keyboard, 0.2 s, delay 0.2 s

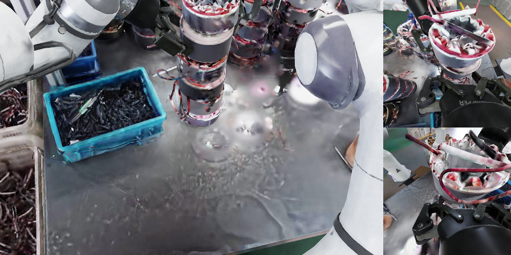R 81 579 638, -39 72 -58, -83 -1 55, 88. L 13 574 592, 70 70 15, 22 -1 -98, 88. Camera 884, 4 85 52, 100 -4 0

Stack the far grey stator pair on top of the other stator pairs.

R> d4 f6 w3 x10 L> a3 f8 s2 j1 x10
